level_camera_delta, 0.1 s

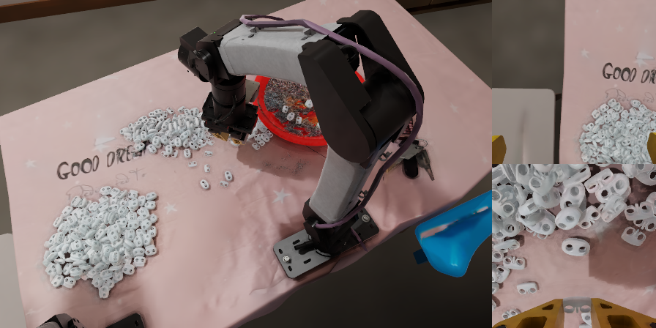R -29 644 406, 0 100 -1, 95 0 -31, 16. L -422 394 239, -21 87 44, 90 0 44, 94. Camera 699, 0 88 47, 100 0 0

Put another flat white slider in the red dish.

R545488548499486500485 L500500500
